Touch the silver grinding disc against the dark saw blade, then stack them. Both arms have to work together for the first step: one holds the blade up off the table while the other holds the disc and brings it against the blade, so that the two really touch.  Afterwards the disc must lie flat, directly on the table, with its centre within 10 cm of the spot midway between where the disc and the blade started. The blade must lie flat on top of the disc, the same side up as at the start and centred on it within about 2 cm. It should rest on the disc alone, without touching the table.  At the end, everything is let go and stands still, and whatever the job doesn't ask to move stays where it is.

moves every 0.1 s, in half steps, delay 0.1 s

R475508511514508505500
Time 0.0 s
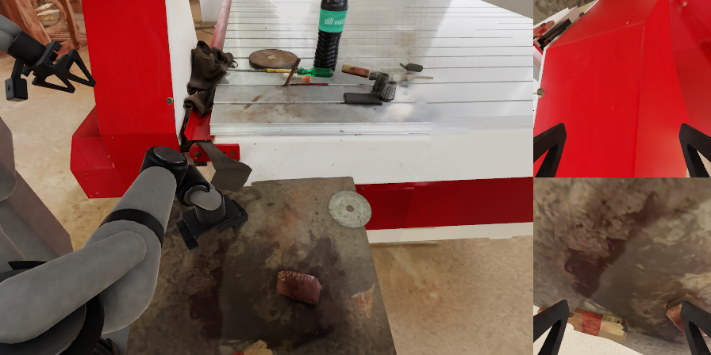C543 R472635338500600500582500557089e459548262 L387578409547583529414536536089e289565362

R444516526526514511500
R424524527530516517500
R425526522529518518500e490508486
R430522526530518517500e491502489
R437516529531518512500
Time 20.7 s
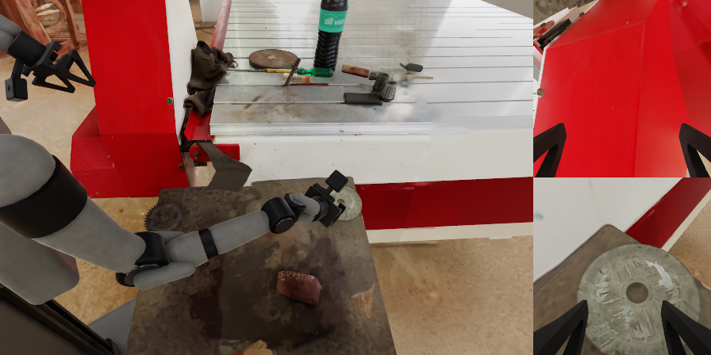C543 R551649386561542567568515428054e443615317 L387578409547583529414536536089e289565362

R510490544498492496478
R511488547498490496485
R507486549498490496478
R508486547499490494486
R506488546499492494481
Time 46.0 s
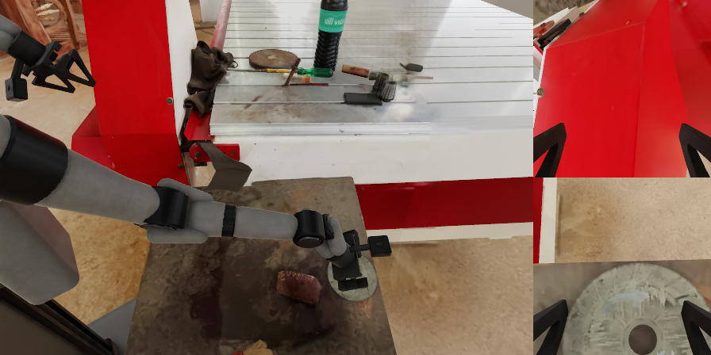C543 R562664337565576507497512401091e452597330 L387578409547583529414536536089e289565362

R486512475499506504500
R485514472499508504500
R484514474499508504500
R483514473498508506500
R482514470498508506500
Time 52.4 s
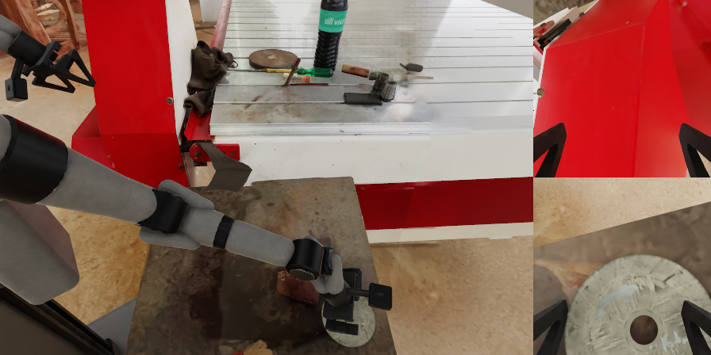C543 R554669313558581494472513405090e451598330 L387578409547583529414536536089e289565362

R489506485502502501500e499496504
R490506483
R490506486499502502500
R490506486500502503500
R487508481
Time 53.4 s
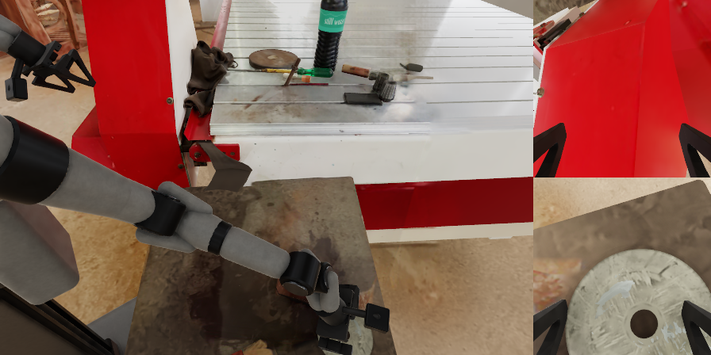C543 R550671304556583492467513406091e450599331 L387578409547583529414536536089e289565362

R487510481
R488510482500502503500
R490508483
R490506483500502500500
R492506484
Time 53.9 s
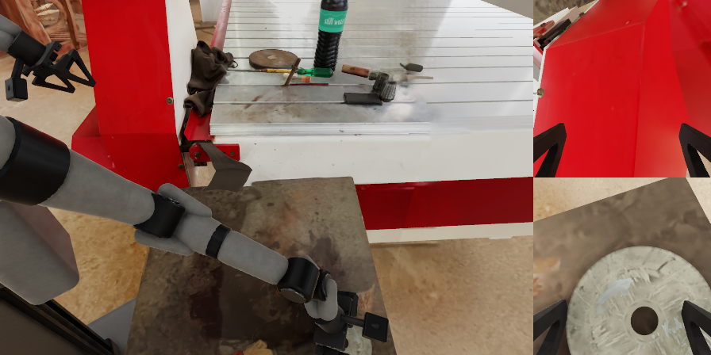C543 R548672300555583492465514407091e449599330 L387578409547583529414536536089e289565362

R493508490500502500500
R495504494
R494504491
R493506490500502500500
R492506494
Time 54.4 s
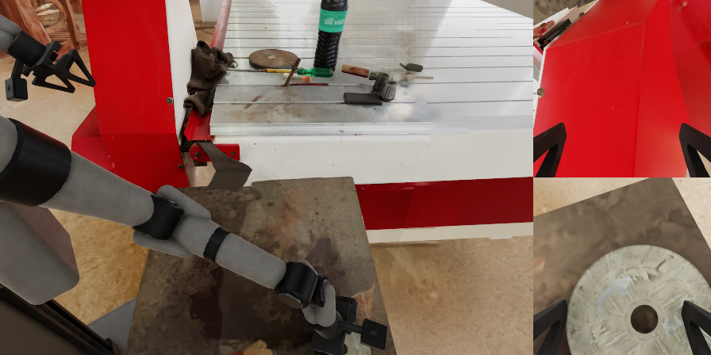C543 R547672297554583491464513408091e449600330 L387578409547583529414536536089e289565362

R495504497
R496504499
hold
R497504500
R497504500
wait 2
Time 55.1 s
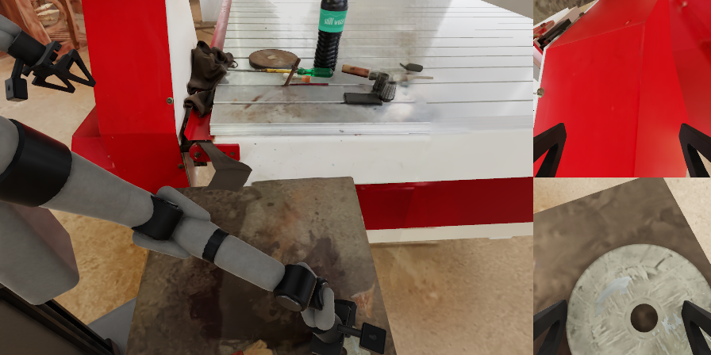C543 R546673296554583490463513408091e448601330 L387578409547583529414536536089e289565362

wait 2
R503502500500498500500
R502502497500494497500
R500504497501494498500
R494506491
R492506487
R493506483
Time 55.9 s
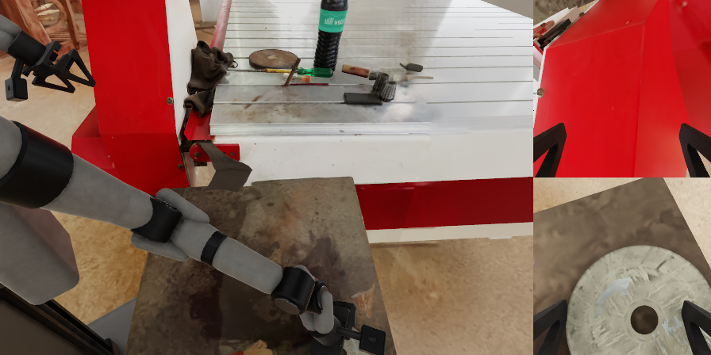C543 R546673295556583492465514407091e448602329 L387578409547583529414536536089e289565362

R491506481
R489506477
R490508476
R490508476
R491506481
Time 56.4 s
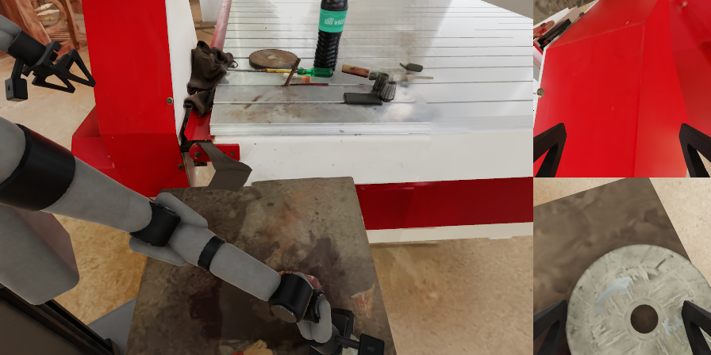C543 R545674292556583492466514407091e447603328 L387578409547583529414536536089e289565362

R491506481
R493506485
R493506483
R500500500
R500500500
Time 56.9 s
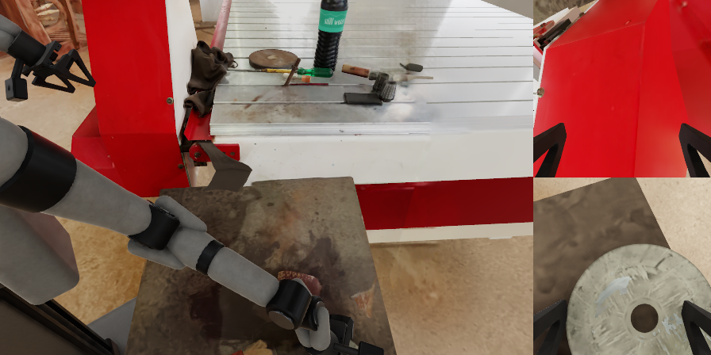C543 R544674289556583492466514407091e446604328 L387578409547583529414536536089e289565362

hold
hold
hold
R501500498500496500500
R501500491499492502500
R499500487497492500500
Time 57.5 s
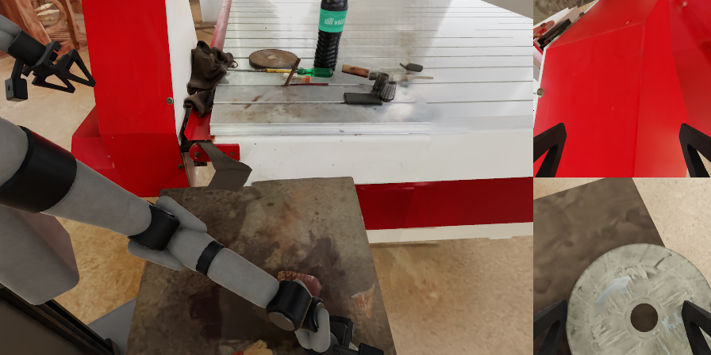C543 R543674288555583492467513407091e446604327 L387578409547583529414536536089e289565362

R498502486
R497502490
R497502490
R498502489
R498502489
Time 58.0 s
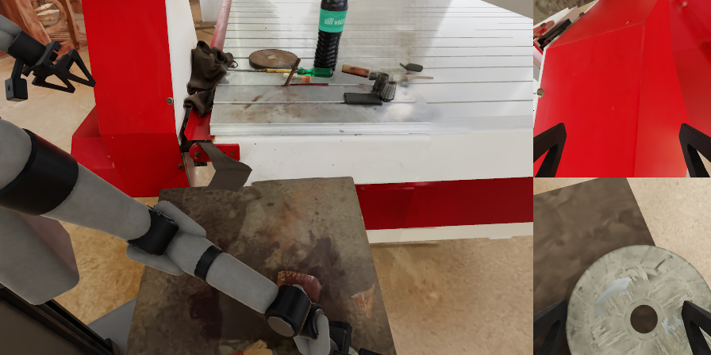C543 R543675286555583493469513406091e446606326 L387578409547583529414536536089e289565362

R497502488
R497502493
R499500494
hold
hold
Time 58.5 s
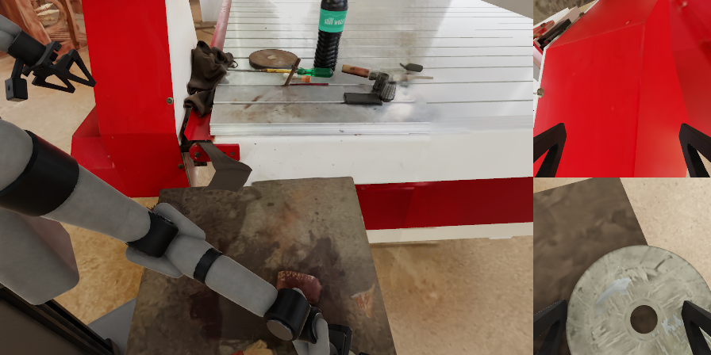C543 R542675284555583493469513406091e446606325 L387578409547583529414536536089e289565362

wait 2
R500498503 L503530492492502501500
R503494507 L503558485482502504500
R506492512 L503574482478502506500
R506488512 L501568478479504505500
R509480511 L501568471478504504500
R511478513 L499564470479504502500e499478492
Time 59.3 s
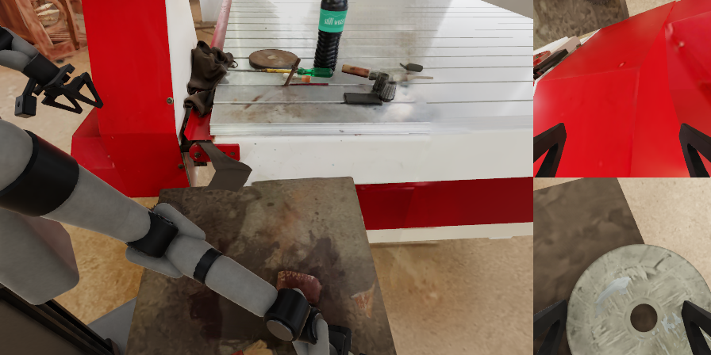C543 R542675284554584492468512406091e446606325 L389592404544588515413538533089e290565361

R515466513 L497560463477504501500e499472487
R519454511 L494560454474506501500
R522450511502498494500 L497556453476506500500
R522456511514500490500 L498548454475504497500e500472497
R520460510524502487500 L502546445474504496500e501428508
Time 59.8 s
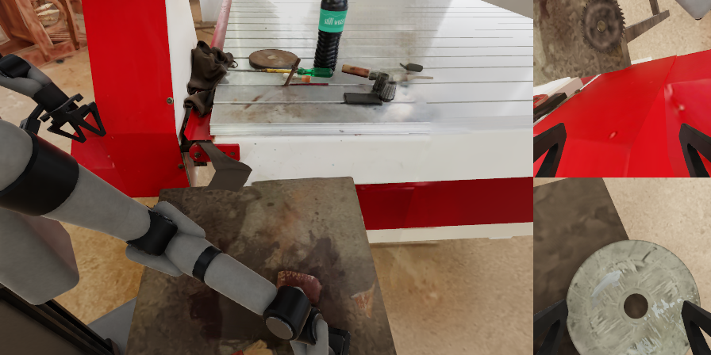C543 R539672282551585491466510406091e446606326 L389606394546589495415545528089e290561359

R518466506518502488500 L497536456478504499500
R516470502524504487500 L503530448476504495500
R516470502535506486500 L512526439472504487500e519406543
R512468487536508484500 L511534434469504488500
R517466487537508482500 L514530439468502487500
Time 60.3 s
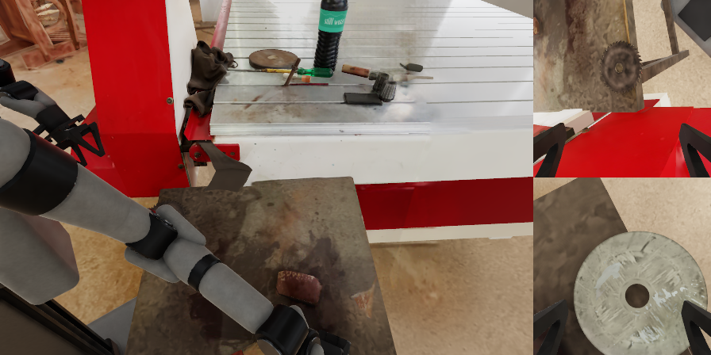C543 R537671280555583507461533414091e447606323 L391614381553581474421558519089e293544366

R517466493537506482500 L528526458474498481500
R515468489536506484500 L533526464478496479500
R513472495538506485500 L545528475486496475500
R512474494538508485500 L555528485491496471500
R513472492536506484500 L556536491499498470500
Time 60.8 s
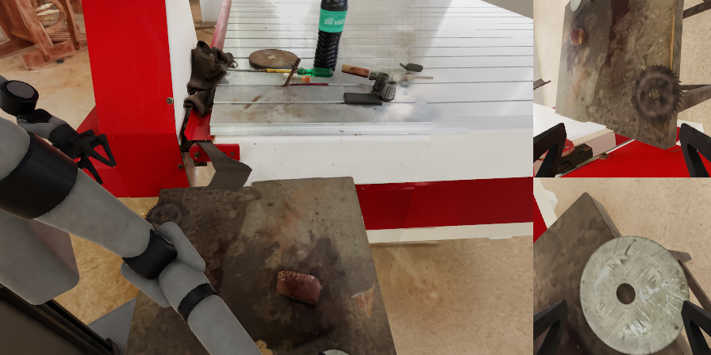C543 R535669274563573526457560433091e449607315 L402619375571561466436577505089e309529393

R515470493536506484500 L554542497505496472500
R513472492536506484500 L544554500510492475500e563592587
R508478489535508486500 L534562504512488477500
R512480497523504489500 L512556501508488486500e499598536
R511478495523504489500 L503568502512482484500e492618529
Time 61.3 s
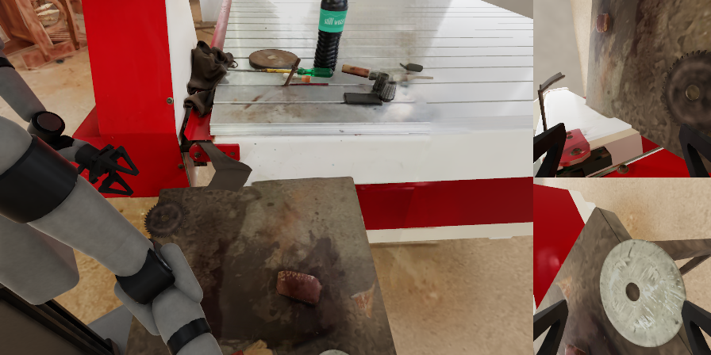C543 R533667270571558540458580457091e451607306 L415628376585545473455589509089e328543416

R511474495532506486500 L500576500516480482500e486636517
R509480494523504489500 L493558493508484489500e488598506
R509482491520504490500 L483556486507484490500e482598494
R514476498525504489500 L483546483508484489500
R512476497524504487500 L483540483507486490500
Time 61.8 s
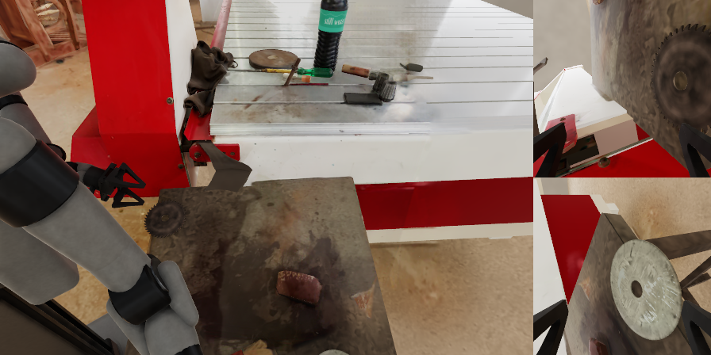C543 R531666267575546547460589477091e451607298 L416641378593536490466593516089e325566419

R515476493518504488500 L482530480505490493500
R513480499514502490500e512486484 L483522486506490495500
R513482502511502491500 L485518490505492496500
R515480503510500493500 L490514493503494495500
R520476507509500491500 L492508494503496495500
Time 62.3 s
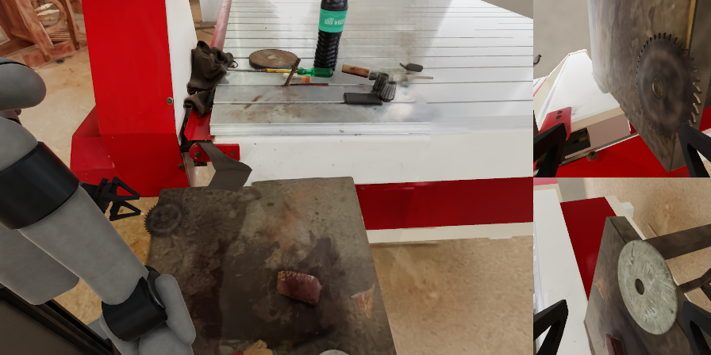C543 R529666264578538549461592490091e452606293 L412647375595531500469593518089e322578415

R518476506507500490500 L490508490501496498500
R517480507507500490500 L495504494502496497500
R515482506509500491500 L496504495502496497500
R514482505507500493500 L493508495502496497500
R515482503506502492500 L494506498
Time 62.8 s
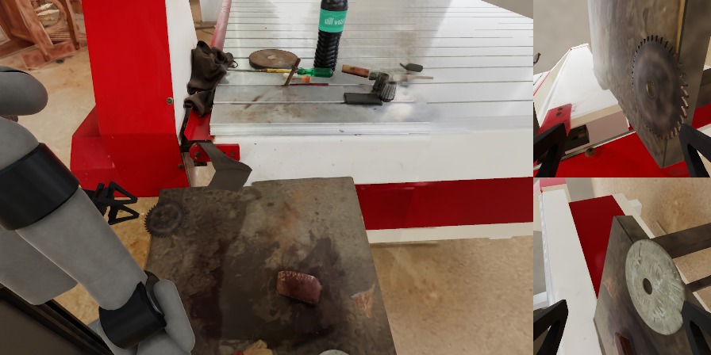C543 R530665264579534551463593495091e452605291 L411649373596529503471594519089e320582413

R515482506503500492500 L495502497
R516484509503500492500 L500498497
R516482509502500494500 L504494501
R517482510502498494500 L504494501
R514486508 L502496501
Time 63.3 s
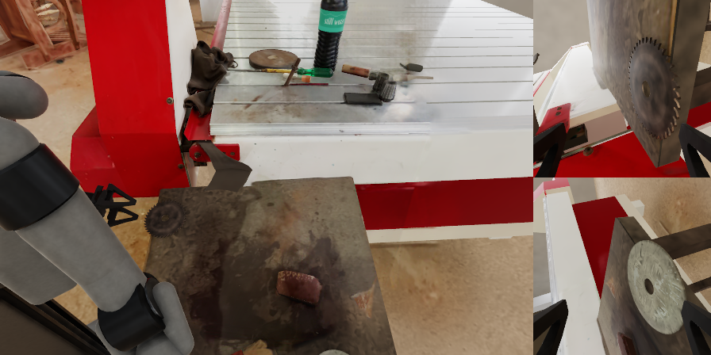C543 R530664263580532550464593498091e452605290 L410650373596529504471594519089e318584411

R511490505
R506494502
R502498501
R502498501
hold
Re499500502
R502498497497500498500e498502499
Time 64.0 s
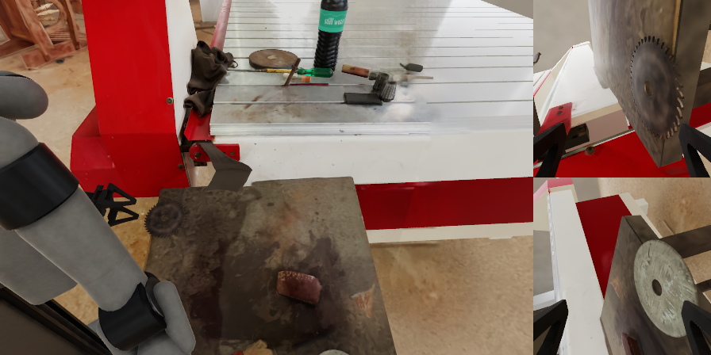C543 R531663264580530551466594498091e453604290 L410649373596528504471594520089e318584411

R503500492e497504498
R505500489494500498500e495506494
R502504484490498497500e491510491
R500504480490498497500e488512489
R502500477488498496500e488514486
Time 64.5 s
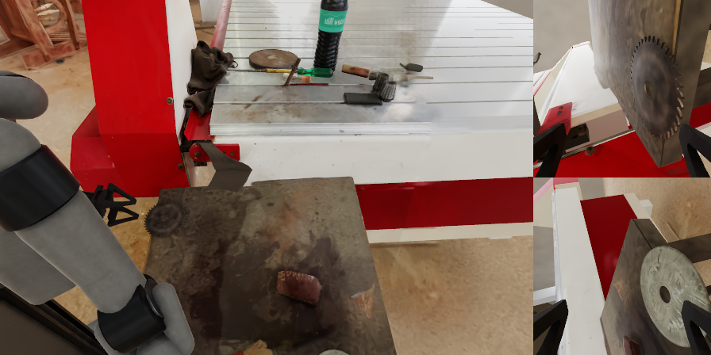C543 R534661264581528551470595496091e452605289 L410649373596528504471594520089e318584411

R506498475485500497500e486514485
R507498476485500497500e485516487
R506500477486498495500e483516483
R505500476486498495500e482516480
R505500476485500497500e481518482
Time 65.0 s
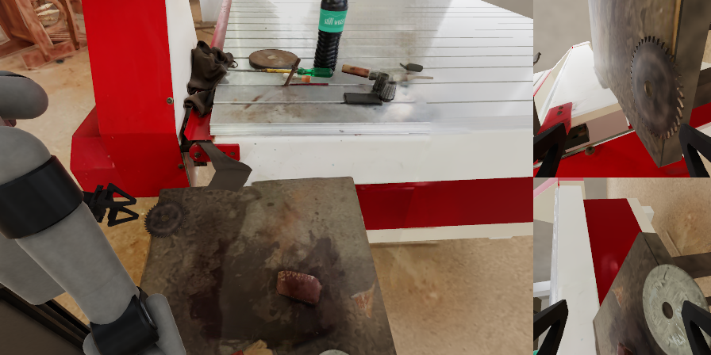C543 R537659260582527550477596486091e449609286 L410649373596528504471594520089e318584411

R504498481488500496500e478518482
R505498486490500497500e477518481
R503500485490500497500e477518481
R501500488491500499500e475516480
R499502492494500498500e475516480
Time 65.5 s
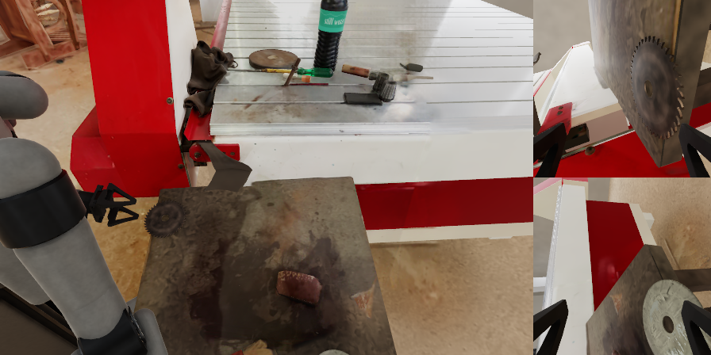C543 R540657258583526549482596479091e444613281 L410649373596528504472594520089e318584411

R497504493e474516479
R493506495e472516480
R492508497499502504500e472516480
R490510500502502504500e473514483
R486514502503502507500e473514483
